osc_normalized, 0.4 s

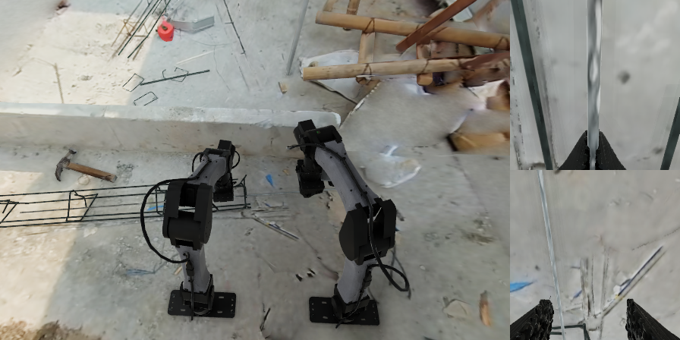R 325 -94 156, 0 1 -100, -99 -11 0, 49. L 342 175 36, 0 1 -100, 99 13 1, 5. Camera -132 36 968, 54 3 -84, 5 -100 -1

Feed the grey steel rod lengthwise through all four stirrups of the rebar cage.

[0.002, 0.011, 0.003, 0.013, 0.002, 0.002, -0.05, 0.000, 0.000, 0.000, 0.000, 0.000, 0.000, 1.00]
